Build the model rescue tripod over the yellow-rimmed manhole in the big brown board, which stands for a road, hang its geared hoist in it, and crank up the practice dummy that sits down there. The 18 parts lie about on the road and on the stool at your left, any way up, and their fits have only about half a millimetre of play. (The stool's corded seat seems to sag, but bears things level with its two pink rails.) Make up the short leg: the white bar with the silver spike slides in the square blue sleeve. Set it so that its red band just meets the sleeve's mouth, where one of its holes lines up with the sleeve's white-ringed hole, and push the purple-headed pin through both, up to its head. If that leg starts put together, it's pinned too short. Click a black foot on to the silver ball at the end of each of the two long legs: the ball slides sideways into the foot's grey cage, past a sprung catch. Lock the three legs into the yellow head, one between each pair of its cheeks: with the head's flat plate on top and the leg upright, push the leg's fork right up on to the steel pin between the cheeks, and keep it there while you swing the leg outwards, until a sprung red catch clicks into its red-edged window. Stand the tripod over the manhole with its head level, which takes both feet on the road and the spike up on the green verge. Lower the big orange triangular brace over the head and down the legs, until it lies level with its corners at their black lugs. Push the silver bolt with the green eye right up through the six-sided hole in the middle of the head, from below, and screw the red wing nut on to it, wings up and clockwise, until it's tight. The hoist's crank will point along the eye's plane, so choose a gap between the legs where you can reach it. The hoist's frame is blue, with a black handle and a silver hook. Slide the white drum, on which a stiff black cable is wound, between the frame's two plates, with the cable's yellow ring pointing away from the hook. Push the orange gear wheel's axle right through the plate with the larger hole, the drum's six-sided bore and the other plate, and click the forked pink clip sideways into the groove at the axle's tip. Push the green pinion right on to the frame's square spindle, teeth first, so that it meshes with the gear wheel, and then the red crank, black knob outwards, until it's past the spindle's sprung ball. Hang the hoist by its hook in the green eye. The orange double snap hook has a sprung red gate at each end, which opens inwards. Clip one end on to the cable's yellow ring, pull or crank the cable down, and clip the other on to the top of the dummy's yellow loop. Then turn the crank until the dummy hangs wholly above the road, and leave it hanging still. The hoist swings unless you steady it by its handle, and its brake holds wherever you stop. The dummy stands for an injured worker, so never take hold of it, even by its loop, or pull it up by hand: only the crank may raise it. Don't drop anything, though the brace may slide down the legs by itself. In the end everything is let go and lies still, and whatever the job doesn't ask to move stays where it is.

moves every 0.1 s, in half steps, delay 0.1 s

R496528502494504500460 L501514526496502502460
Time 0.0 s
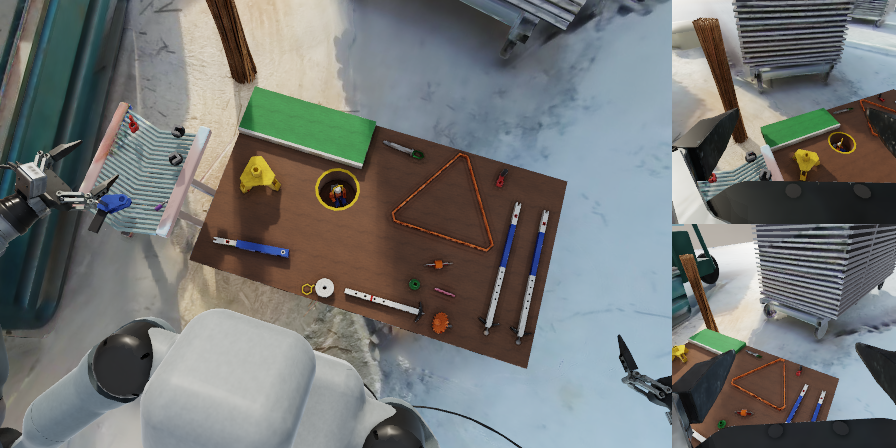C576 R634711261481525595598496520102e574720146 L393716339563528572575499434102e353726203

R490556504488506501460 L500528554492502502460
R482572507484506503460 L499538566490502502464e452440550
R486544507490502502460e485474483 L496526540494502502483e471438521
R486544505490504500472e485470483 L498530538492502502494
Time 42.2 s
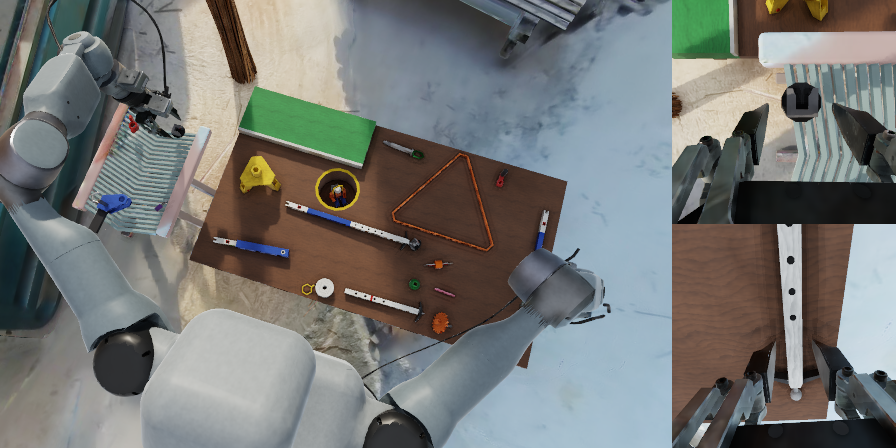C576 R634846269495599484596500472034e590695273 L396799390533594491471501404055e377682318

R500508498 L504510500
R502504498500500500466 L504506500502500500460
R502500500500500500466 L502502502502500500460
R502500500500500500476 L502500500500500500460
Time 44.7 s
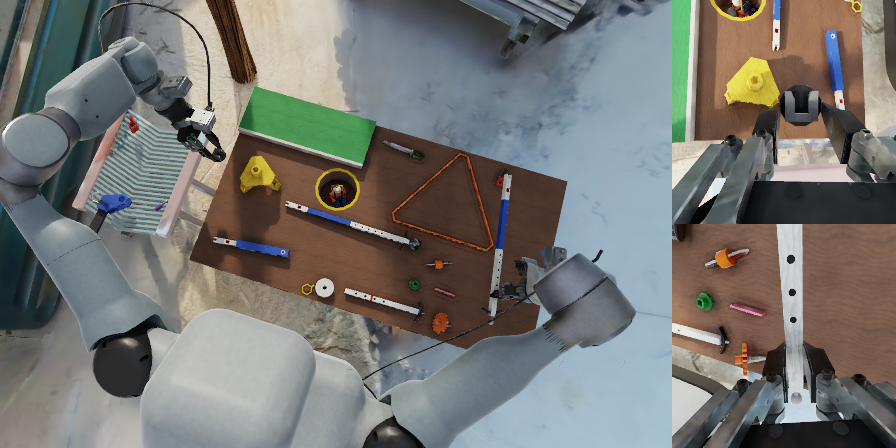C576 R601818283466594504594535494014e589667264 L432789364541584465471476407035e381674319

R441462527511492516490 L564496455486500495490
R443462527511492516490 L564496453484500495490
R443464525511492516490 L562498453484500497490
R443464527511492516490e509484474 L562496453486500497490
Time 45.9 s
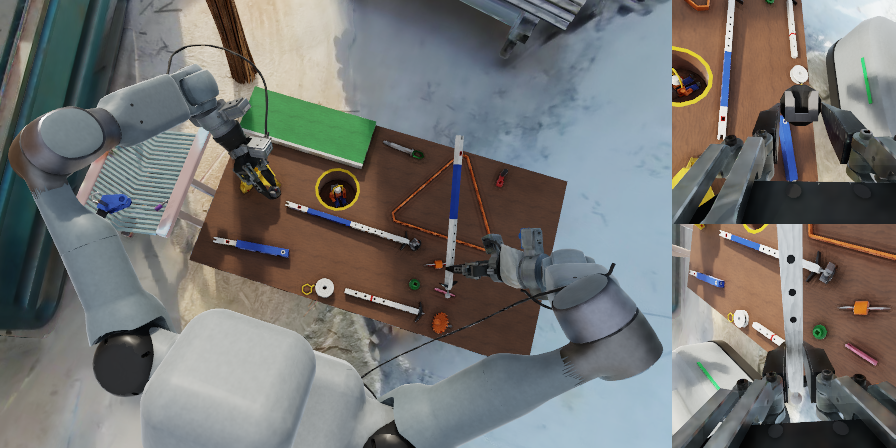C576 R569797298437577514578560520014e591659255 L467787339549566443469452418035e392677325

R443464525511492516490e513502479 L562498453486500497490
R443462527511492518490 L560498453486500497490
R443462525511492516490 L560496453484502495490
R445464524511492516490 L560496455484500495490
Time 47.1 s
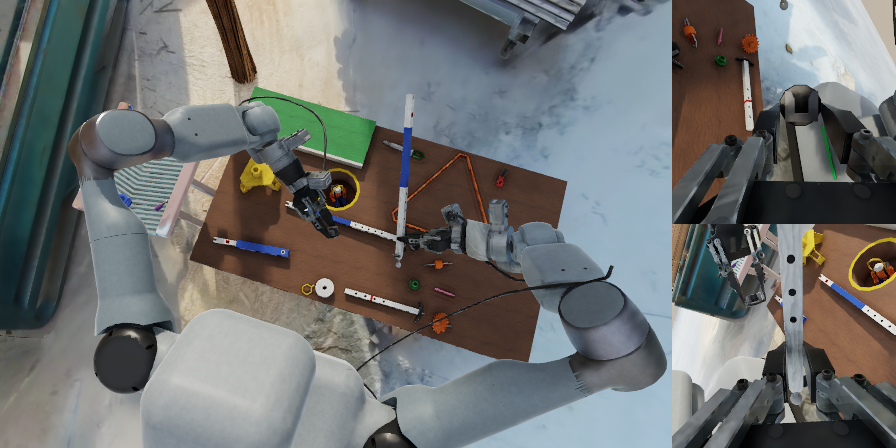C576 R535775313413547516548573549014e594663253 L505784312555540427464432436035e407691332

R467480514506494510490 L537500472490500498490
R475482513506496506490 L529498481492500498490e508524504
R477482513504496506490 L529498483494498498490e506524502
R473482513504496508490e506514500 L529498481494498498490
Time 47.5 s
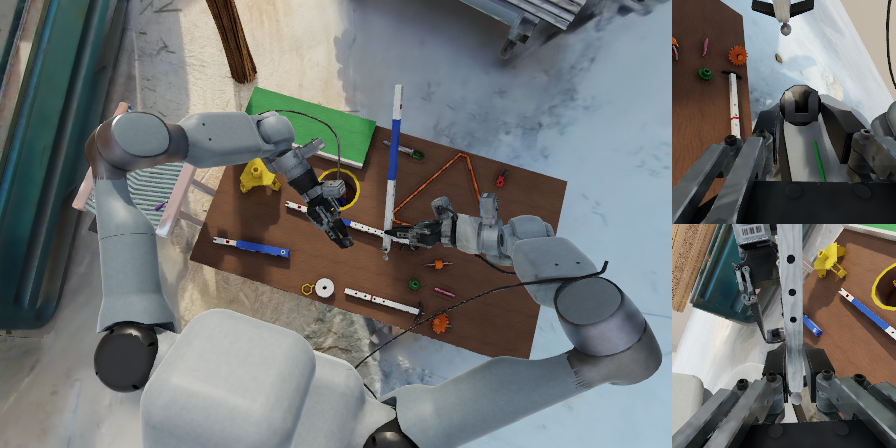C576 R529771315410542514543573553014e595665254 L511784308556536425463430439035e411695333

R478488511504496506490e510516498 L525496481494500498490
R486490509502498504490 L521498483494502498490
R490490508502498504490 L516500489
R492492506 L514500493496498500490
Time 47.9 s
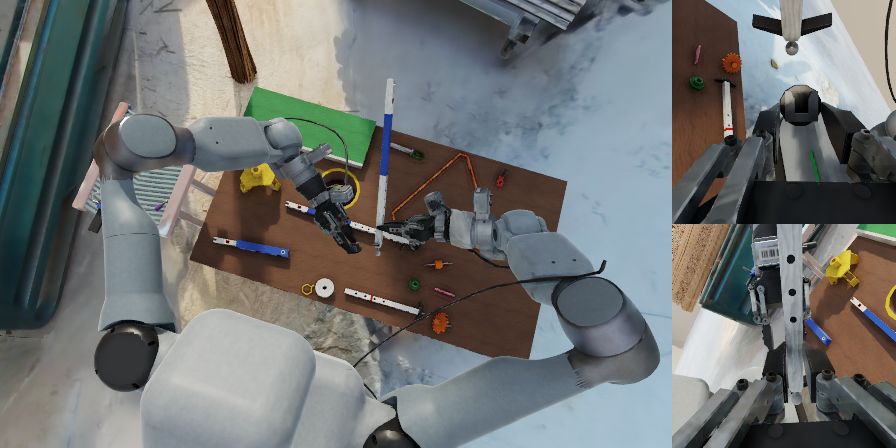C576 R526769317409539514540573555014e595666254 L514783305556533424462428442035e412697334

R492494506502498502490 L512498493
R492494506 L512500491
R492494504502498502490 L512498489496502498490
R492494504e506510498 L512498489
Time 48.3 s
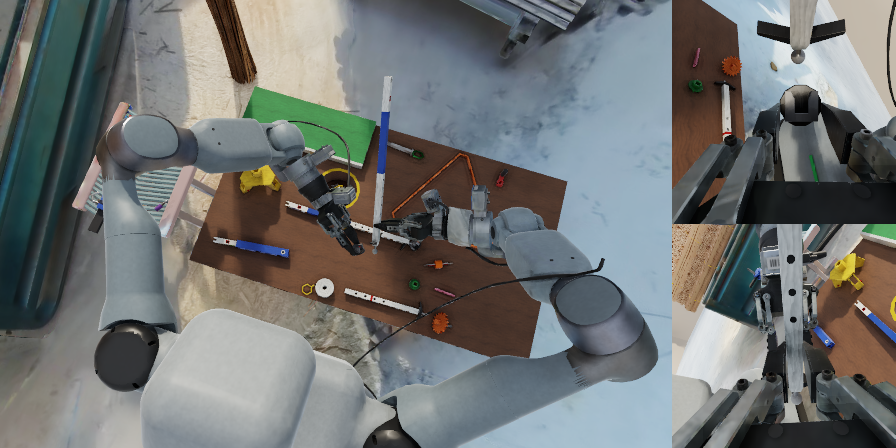C576 R524768317408538513538573557014e595667254 L516783304556531423462427442035e413697334

R494496504500500504490e508510496 L510500496
R498498504 L506498500
L504498502
hold
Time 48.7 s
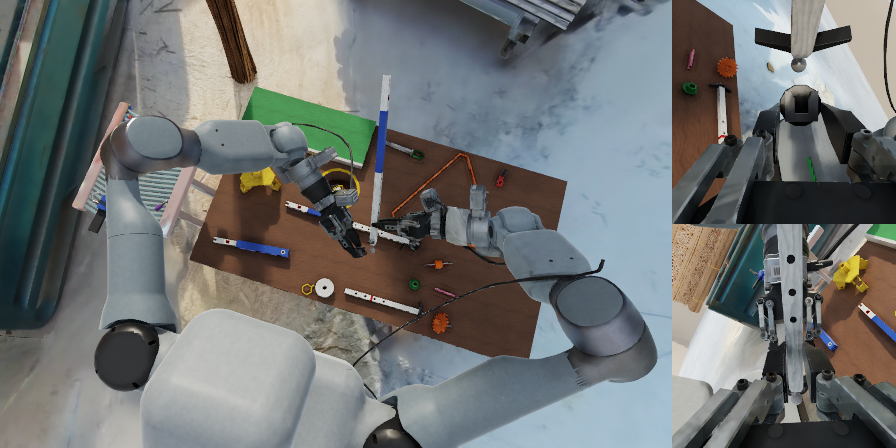C576 R523768318408537513537573557014e596668254 L517783303556531423462427443035e414698334

hold
hold
hold
hold
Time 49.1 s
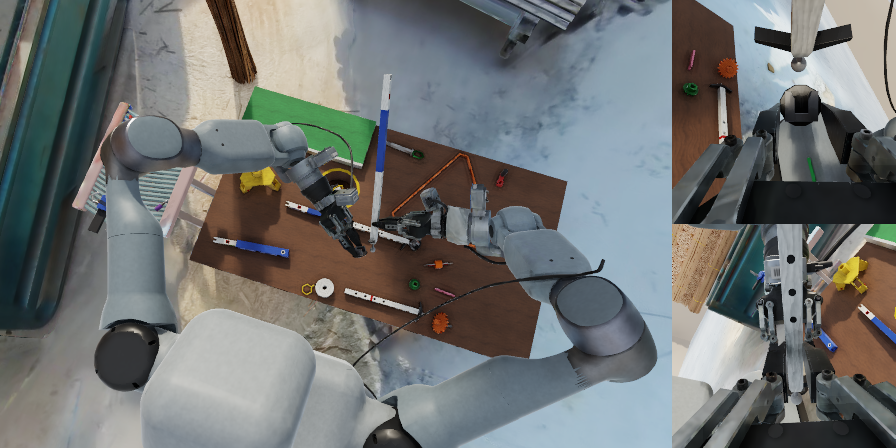C576 R523767318408536513537573557014e596668254 L517783303556531423462427443035e415698334

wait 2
L504502498500500502490
L508502496502500504490
L510500498
L510494498504500500490
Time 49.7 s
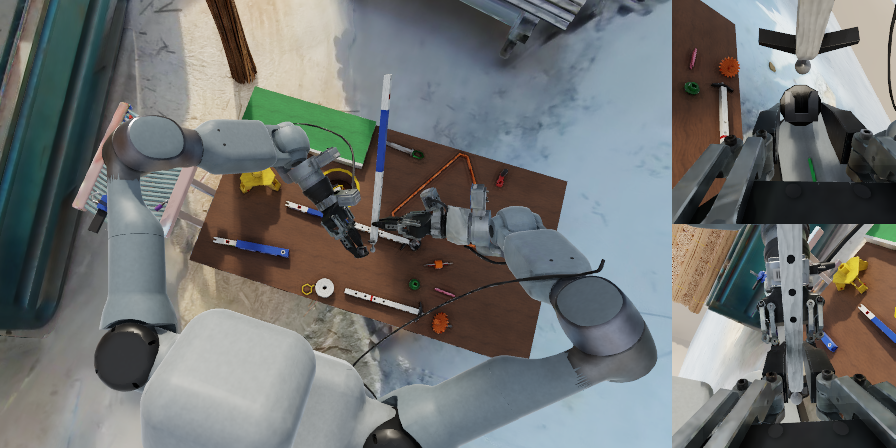C576 R523767318408536513537573557014e596668254 L518783303556532424463427442035e415698334

L508494498
L508492498
L506496498
hold
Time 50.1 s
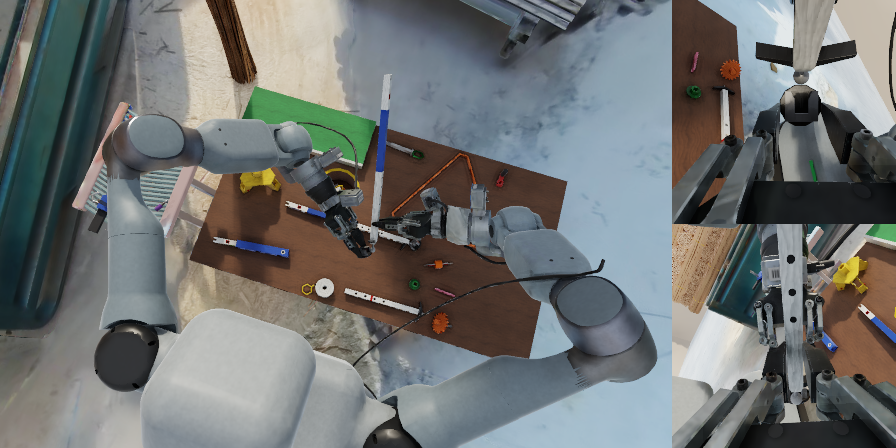C576 R523767318408536513537573557014e596668254 L520783303556533424463428441035e416697334

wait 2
L504498500
L506496500
L506496500
L506496502
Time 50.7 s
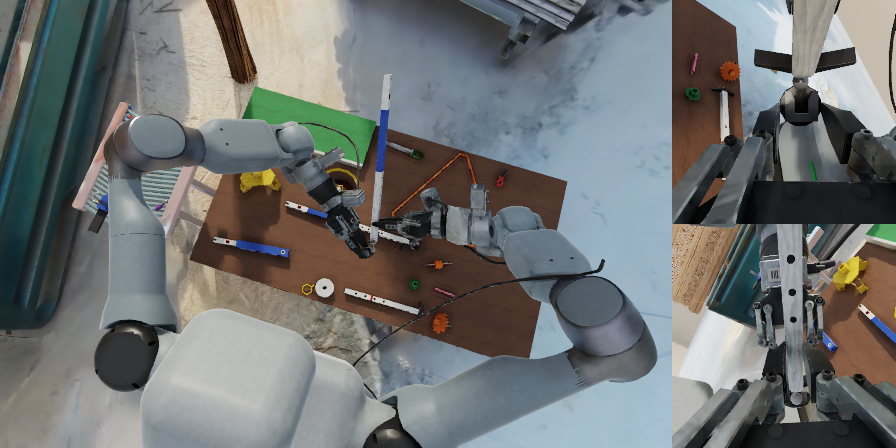C576 R523767318408536513537573557014e596668254 L521782302556533424463428442035e416697334

L508496502
L510496504
L510496504
L510494504
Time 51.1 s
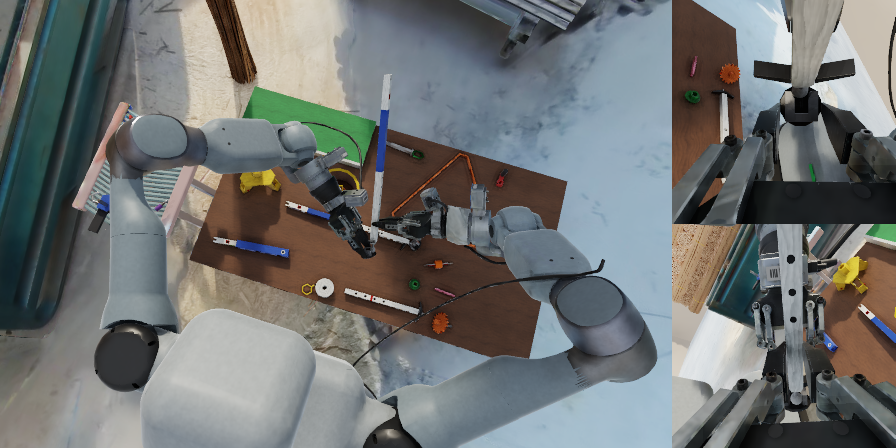C576 R523767318408536513537573557014e596668254 L522781302556533424463428442035e417696334

L510494502
L506496502
L500500500
hold
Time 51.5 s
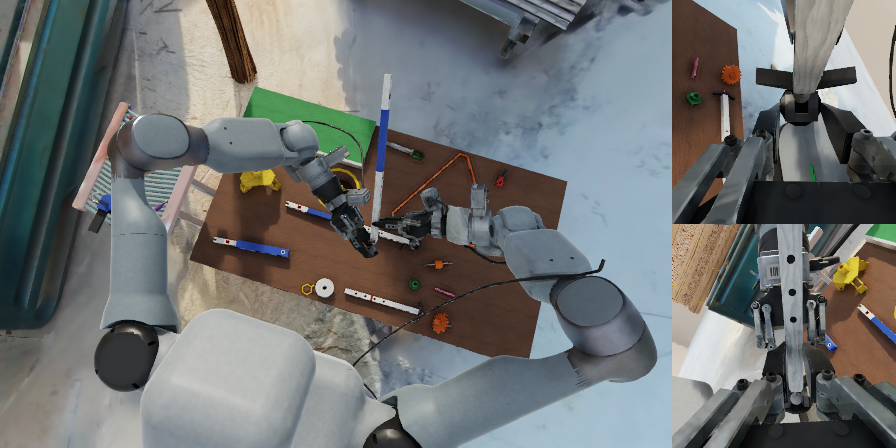C576 R524767318408536513537573557014e596668254 L523781303556533424463428441035e418696334

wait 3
L498500502
hold
L500498502
L502498502
L504496500
L508494502
L512492501
L512492501
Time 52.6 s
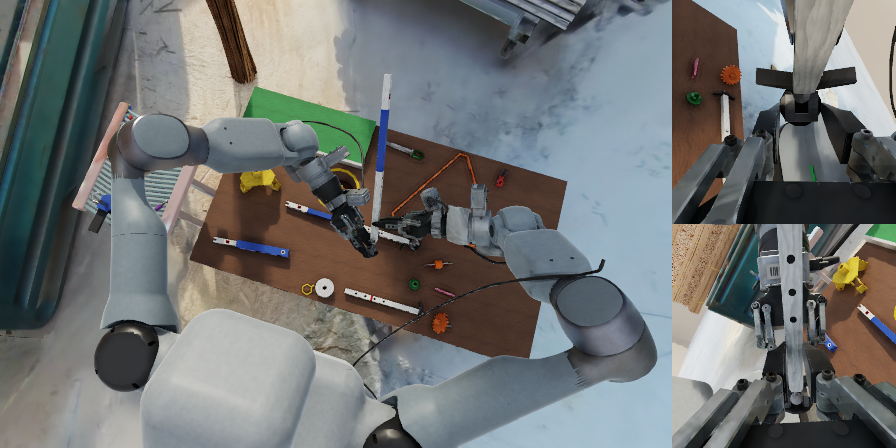C576 R524768318408537513537573557014e596668254 L523781303556533424463428441035e418696334

L500500500
L500500500
hold
hold
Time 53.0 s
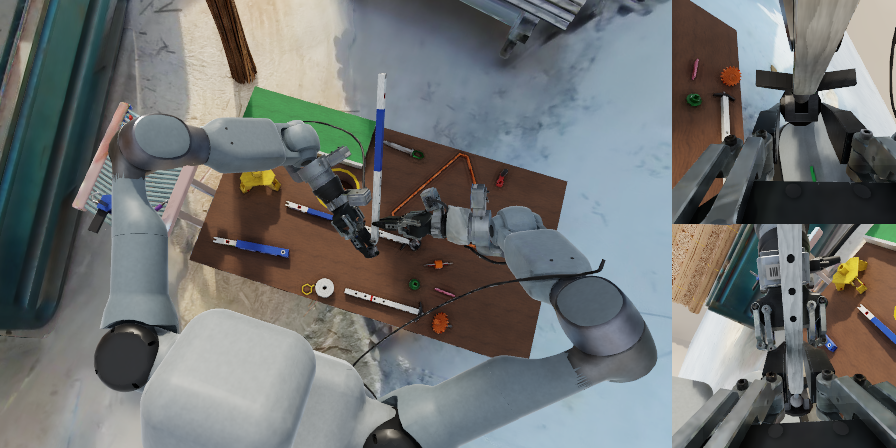C576 R524767318408536513537573557014e596668254 L524781303556533424463428441035e418696334

hold
hold
L498498502
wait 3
L500498502
L504496502
L508494502
L508496502
L508496502
L508496502
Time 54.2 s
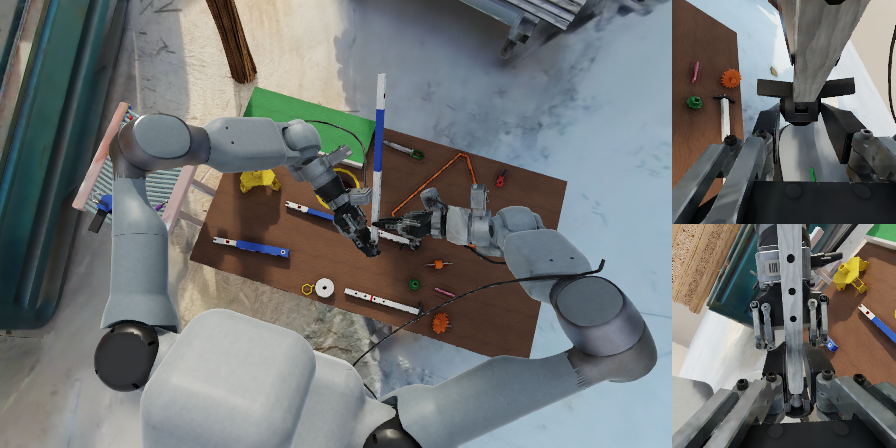C576 R523767318408536513537573557014e596668254 L525780303556533424463428441035e419696334

L506498502
hold
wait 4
L500500500500500502516
L500500500500500502516
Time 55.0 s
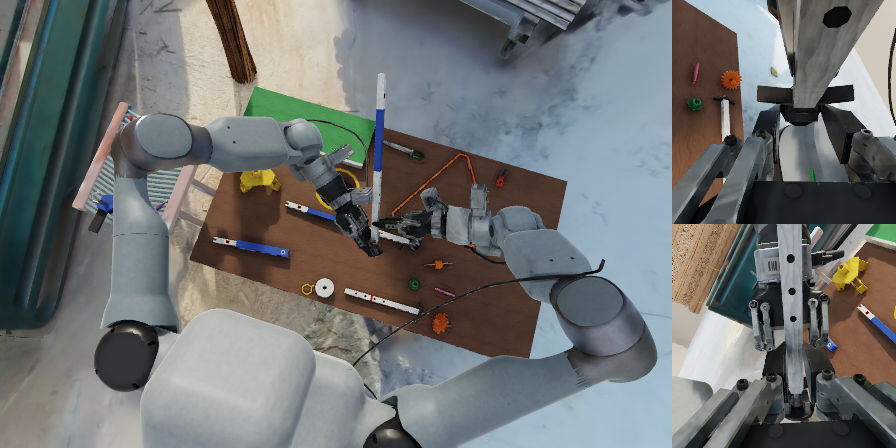C576 R524767318408536513537573557014e596668254 L525780303556533424463428441041e419696334

L500500500500500500514
L500500500500500500505
hold
hold
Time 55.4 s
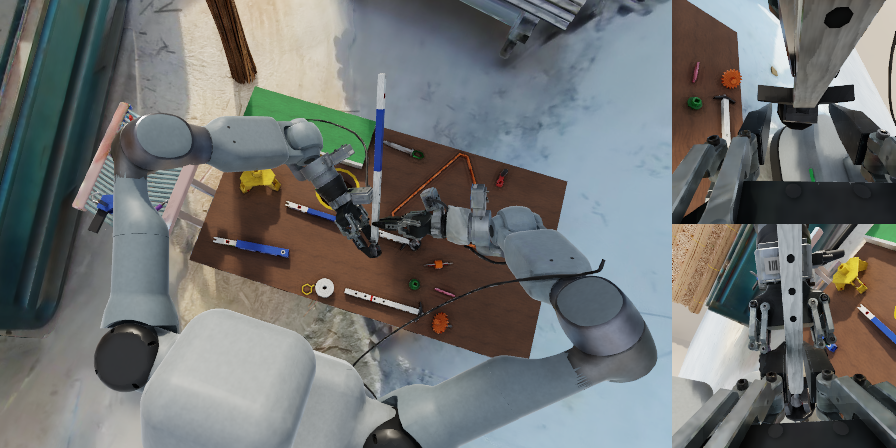C576 R524767318408536513537573557014e596668254 L525779303556533424463427442050e418695334

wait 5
L481492521
L462484542
L456488554
L449512526
L440534501
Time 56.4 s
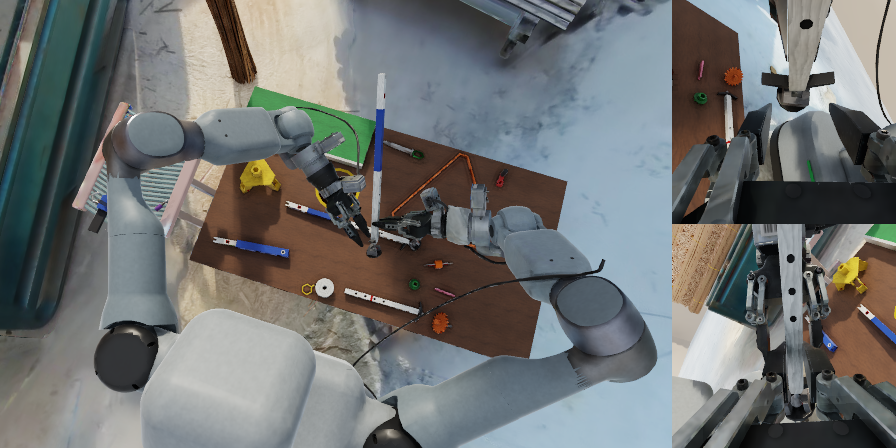C576 R524767318408536513537573557014e596668254 L518777310556533424463428441050e415694334

L437540487502500502500
R524516491496502492490 L437538483
R545532482493504484490 L437536483502502502500e450518492
R555534482491506482490e511494471 L439538485e452520490
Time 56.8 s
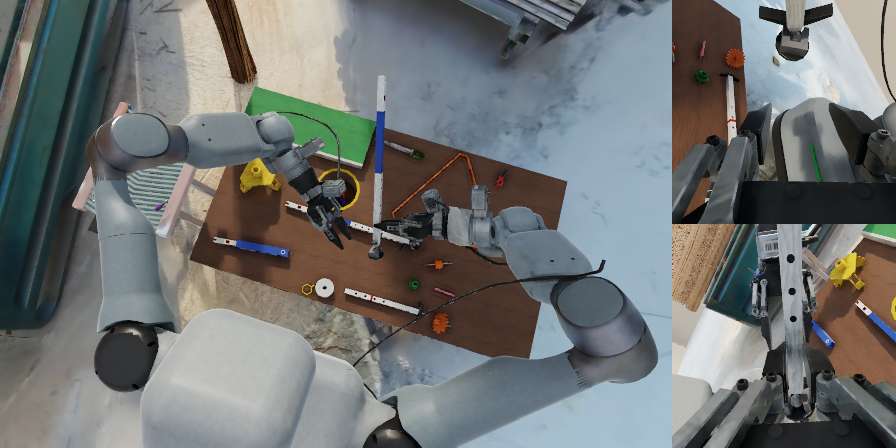C576 R529772315411543513543572554014e596667252 L504786308555536425464429440050e406696332

R555534482491506484490e513496471 L443536483
R555534484491508484490 L439538483500500502500
R555534484491508482490 L439538485
R557534483491508482490 L439538483502500502500
